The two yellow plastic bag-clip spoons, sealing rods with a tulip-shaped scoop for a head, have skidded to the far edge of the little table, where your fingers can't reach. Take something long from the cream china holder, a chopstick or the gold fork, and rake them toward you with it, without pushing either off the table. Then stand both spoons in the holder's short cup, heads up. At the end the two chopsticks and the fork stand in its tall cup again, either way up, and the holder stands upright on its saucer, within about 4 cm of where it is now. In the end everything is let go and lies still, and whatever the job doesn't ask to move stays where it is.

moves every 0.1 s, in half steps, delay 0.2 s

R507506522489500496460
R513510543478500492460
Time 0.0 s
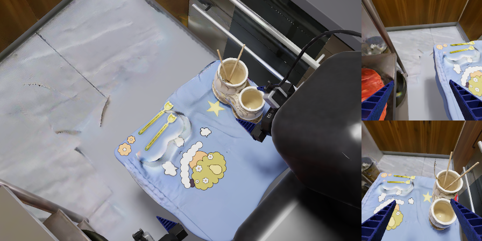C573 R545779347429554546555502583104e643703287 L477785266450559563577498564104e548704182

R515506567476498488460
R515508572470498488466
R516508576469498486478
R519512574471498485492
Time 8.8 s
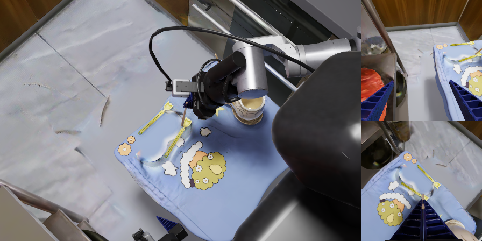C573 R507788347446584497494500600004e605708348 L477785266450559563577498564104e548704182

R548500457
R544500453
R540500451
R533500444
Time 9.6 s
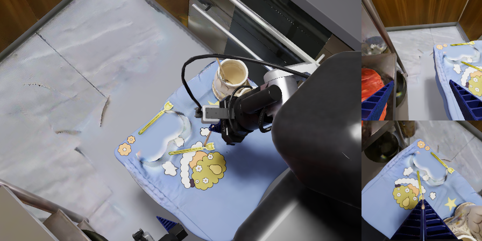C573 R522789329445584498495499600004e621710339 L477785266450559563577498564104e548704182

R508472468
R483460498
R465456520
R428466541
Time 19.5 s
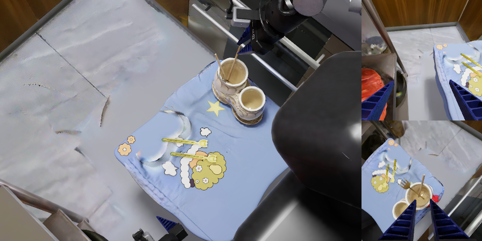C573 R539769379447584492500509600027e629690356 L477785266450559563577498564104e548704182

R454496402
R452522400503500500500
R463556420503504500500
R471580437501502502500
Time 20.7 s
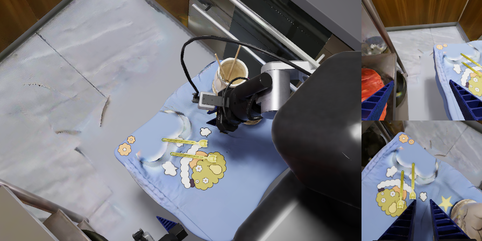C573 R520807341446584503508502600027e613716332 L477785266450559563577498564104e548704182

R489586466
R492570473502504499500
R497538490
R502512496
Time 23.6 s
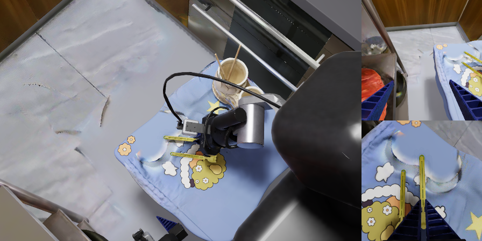C573 R513824336451587506506497600009e597720326 L477785266450559563577498564104e548704182

R538422523514478476492e519478554
R540424525516476475492
R542426525516478475492
R541426524515478473492
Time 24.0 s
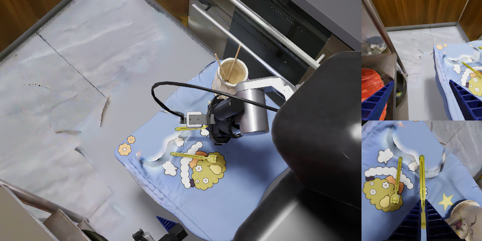C573 R523808342467594510491486599009e603717335 L477785266450559563577498564104e548704182

R544428527515480473492
R539432528516480475492
R541438524515478473492
R537444522515478473492
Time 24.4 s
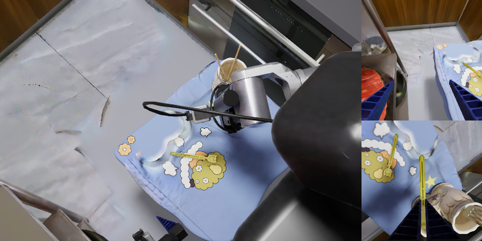C573 R532793348485597518473479594009e602712343 L477785266450559563577498564104e548704182

R537450524515478473492
R536458520515478473492
R534464521516480472492
R532472518516478472492e464474528
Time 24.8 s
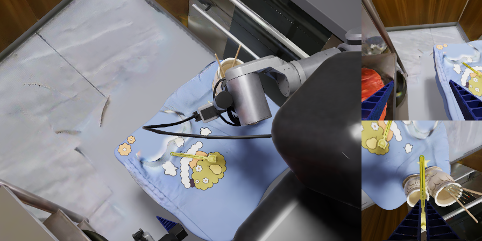C573 R540783353501596527454476586009e597708349 L477785266450559563577498564104e548704182

R528476516516478472492e454462539
R530482522518478471492
R527486522516478472492
R526492523518480471492
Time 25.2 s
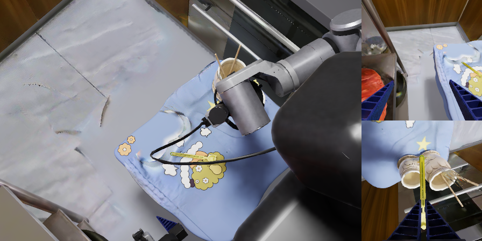C573 R546778356515591539437478575009e588702354 L477785266450559563577498564104e548704182

R522496521518480471492e427458511
R522496518518478471492
R520496520516478472492
R524498517516478472492
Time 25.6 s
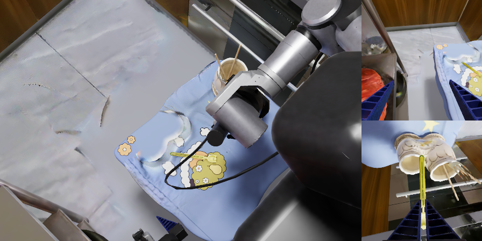C573 R551777359525581552423484562009e574695357 L477785266450559563577498564104e548704182

R522496518518478471492e442486477
R521496517516482475492e450492475
R515498516514486479492
R511500507507492487492
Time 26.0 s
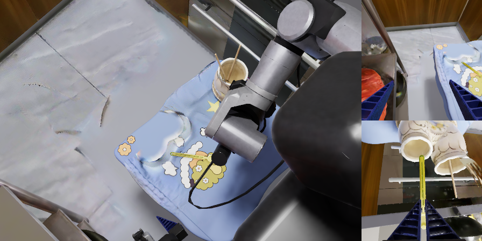C573 R555776362531569565413494548009e564692353 L477785266450559563577498564104e548704182

R505498503
R502498503
R504498502
R504498502
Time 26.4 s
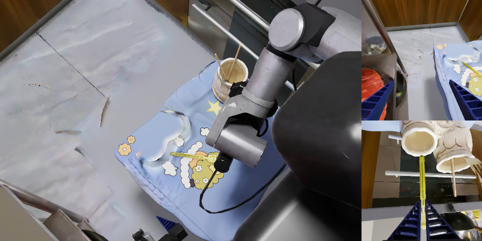C573 R556776363533566568411497545009e561693351 L477785266450559563577498564104e548704182

R504498502
R504498502
R504498502
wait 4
R500532497
R499564496
R501588492498502501492
R501594494
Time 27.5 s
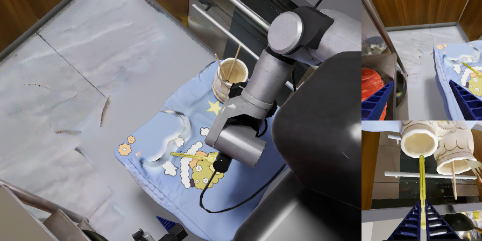C573 R556782363533565568411498545009e561696347 L477785266450559563577498564104e548704182

R502574496
R502554499e520546454
R497546500e524544456
R505548491
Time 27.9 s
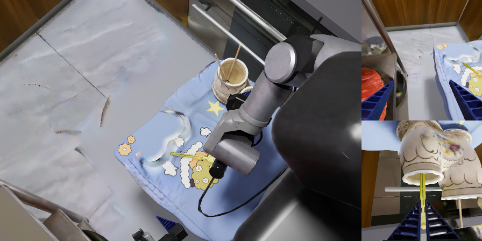C573 R555798363532565569410497544009e562704338 L477785266450559563577498564104e548704182

R501528494501502502519
R502508499501500502519
R500502500500500500514
hold
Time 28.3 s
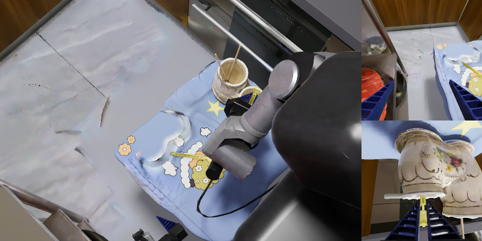C573 R555803362533565568411497546025e564709332 L477785266450559563577498564104e548704182

hold
R499502496
R499502496
R499502496
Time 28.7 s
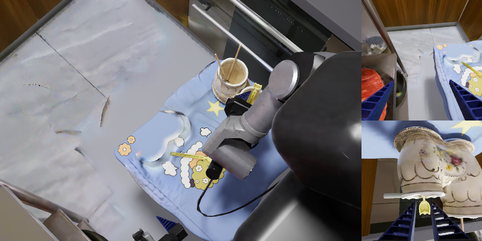C573 R555803362533565568411497546027e564709332 L477785266450559563577498564104e548704182

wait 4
R492474481
R484446464
R470454458494506512500
R468476456489514521500
R471500467485518527500
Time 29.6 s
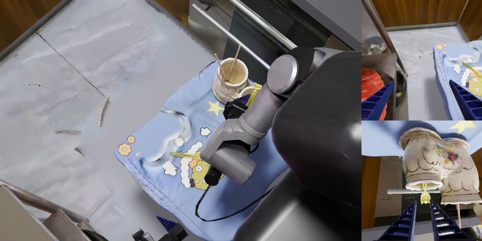C573 R553796356533568566412495548027e563707335 L477785266450559563577498564104e548704182

R475518474484520528500
R478524479485522527500
R479526476485520527500
R479526476484520528500
